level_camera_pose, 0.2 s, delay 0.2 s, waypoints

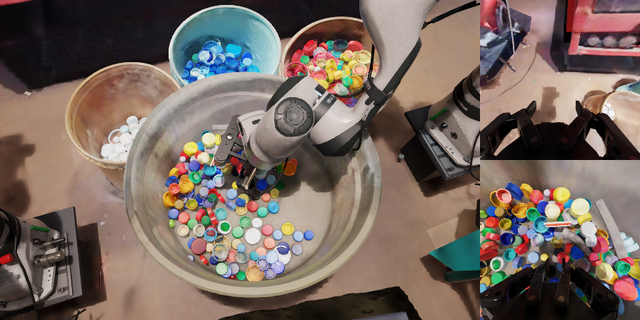R 6 814 330, -24 97 10, 37 -1 93, 33. L -726 505 467, -17 88 44, 95 3 31, 89. Camera 1101, 0 91 41, 100 0 0
R502704332476597510537499593033 L319626367483588544595503531089

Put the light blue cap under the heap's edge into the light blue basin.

R502704335476597510537500593033
